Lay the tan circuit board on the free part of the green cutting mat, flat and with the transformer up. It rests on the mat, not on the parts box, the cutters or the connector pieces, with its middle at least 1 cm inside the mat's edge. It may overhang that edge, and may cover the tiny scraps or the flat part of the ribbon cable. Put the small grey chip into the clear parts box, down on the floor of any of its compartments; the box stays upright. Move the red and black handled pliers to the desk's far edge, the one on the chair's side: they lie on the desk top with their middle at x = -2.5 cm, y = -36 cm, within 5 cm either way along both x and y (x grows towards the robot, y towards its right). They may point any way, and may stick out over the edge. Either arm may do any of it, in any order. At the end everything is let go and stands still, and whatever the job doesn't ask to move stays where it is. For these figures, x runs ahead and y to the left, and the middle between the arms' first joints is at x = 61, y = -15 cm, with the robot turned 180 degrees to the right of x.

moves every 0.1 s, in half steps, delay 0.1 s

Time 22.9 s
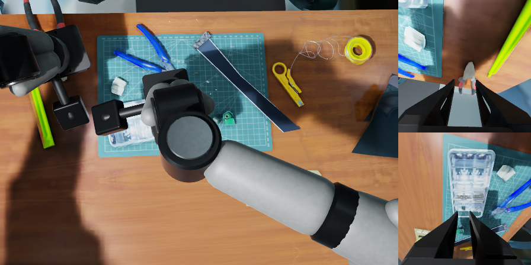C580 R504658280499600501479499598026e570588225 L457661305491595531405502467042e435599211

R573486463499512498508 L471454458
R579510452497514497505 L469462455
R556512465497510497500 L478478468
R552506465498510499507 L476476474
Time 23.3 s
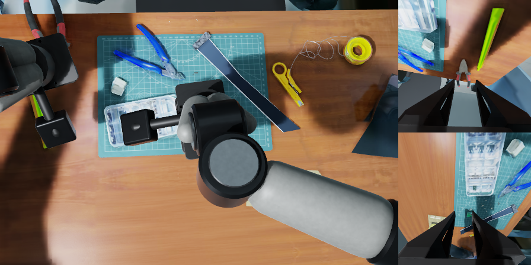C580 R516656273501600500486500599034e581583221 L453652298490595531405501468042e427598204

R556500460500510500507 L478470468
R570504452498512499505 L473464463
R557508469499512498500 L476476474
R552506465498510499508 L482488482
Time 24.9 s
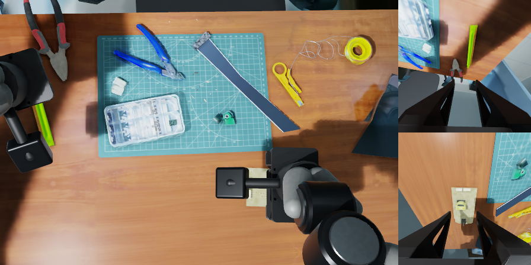C580 R546660253501600500503500600051e604579202 L449644290489595531406500467042e418593197

R508506488e502484499 Le494484500
R509504490e502482501
R514504496 L496498501
R516506496
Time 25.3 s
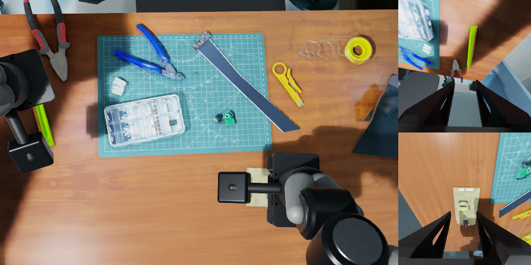C580 R546661251500600500503500600051e604578201 L449644290489595530406500467042e417592198

R512506493
R508504494
R506502493
R506502495
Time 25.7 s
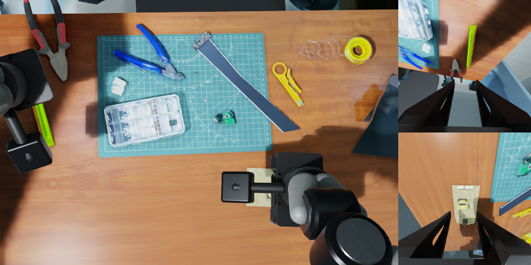C580 R547661251500600501503499600051e605577201 L448644290489595530406500467042e417591197

R506502495
R504502495
R503502497
hold
hold
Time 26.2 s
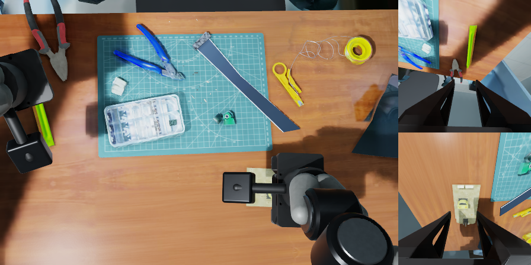C580 R547661251500600500503500600051e605578201 L449644290489595530406500467042e417591197

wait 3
R498510499
R496522499
R494534498
R486538498499496502500
R487532500
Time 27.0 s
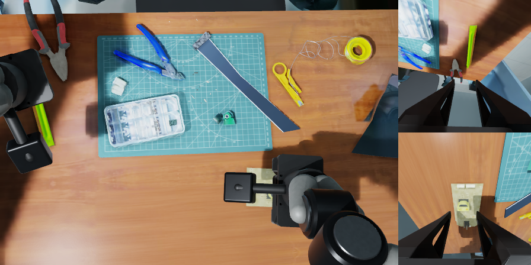C580 R548667251501600500504500600051e604580201 L449644290489595530406500467042e417591197

R491528502
R493514502502498501460
R493506504502498501460
R492500506502498501463
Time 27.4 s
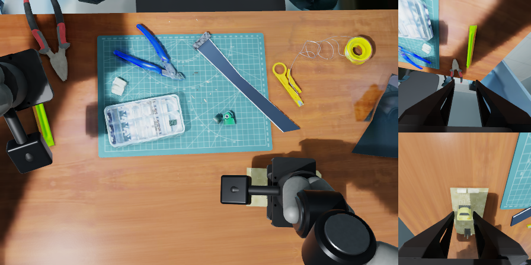C580 R548670250501600499504501600024e604582201 L449644290489595530406500467042e417591197

R493500504502498501477
R493500504502498501477
R493498504502498501477
R495482503
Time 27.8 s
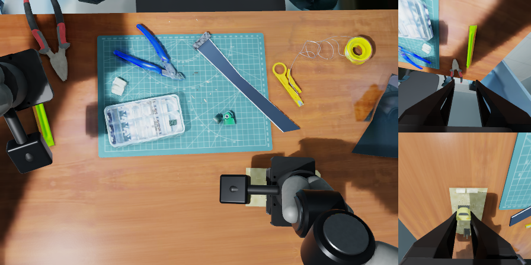C580 R547670251501600500503500600024e604582201 L449644290489595530406500467042e417591197

R498466501
R498456499
R504452501
R507472496
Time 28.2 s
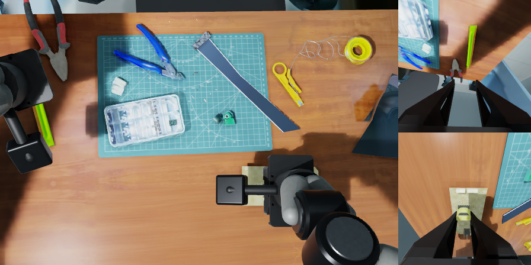C580 R546664251499600501501499600024e604580201 L449644290489595530406500467042e417591197

R506488495
R506498493
R506498493
R503498497
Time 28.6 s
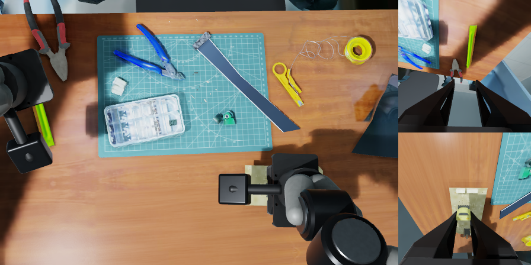C580 R546663251500600501502499600024e604578201 L449644290489595530406500467042e417591197

hold
hold
hold
R497500510500506500490
R496500520500512500490
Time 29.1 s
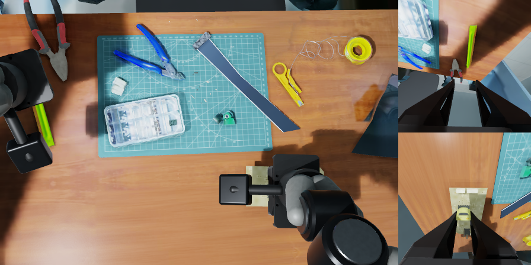C580 R547662251500600500503500600024e604579202 L449644290489595530406500467042e417591197

R486500542500522500490
R477500562502530501490
R468500572501534502490
R466498573501536502490
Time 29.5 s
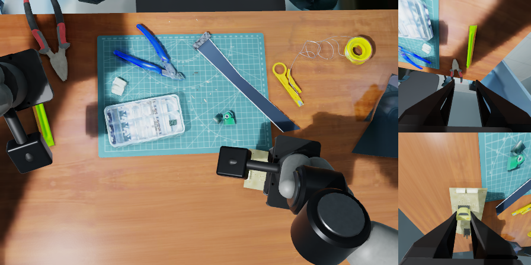C580 R545663260502600499523500597024e598584207 L449644290489595530406500467042e417591197

R468498574501536502490
R466498573501536502490
R466498573501536502490
R466496573501536502490
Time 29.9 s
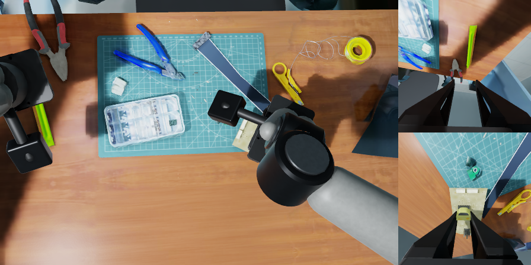C580 R541664274502600499548500588024e586590216 L449644290489595530406500467042e417591197

R466496573501536502490
R466496573501536502490
R467496576504536501490
R468494572504534501490
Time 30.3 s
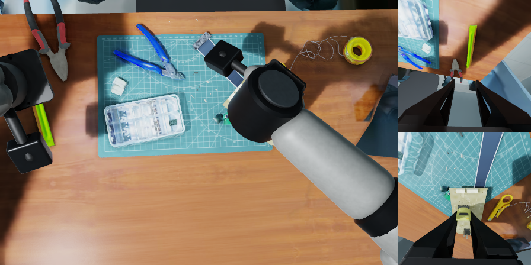C580 R537664288501600499570500572024e572593223 L449644290489595530406500467042e417591197

R472494544502520501490
R475498536502516501490
R480502538499522502490
R486502533502518501490
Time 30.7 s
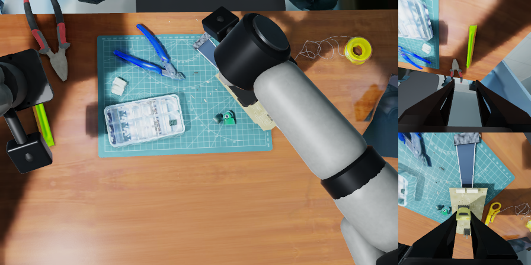C580 R535664296500600498581501558024e560591229 L449644290489595530406500467042e417591197

R484508520502506499490
R486518513
R495522509
R498518508
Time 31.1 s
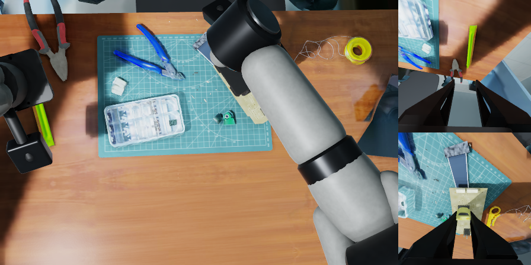C580 R533666299501600499583500555024e554590230 L449644290489595530406500467042e417591197

R496514507
R494512507
R497514503
R497514503
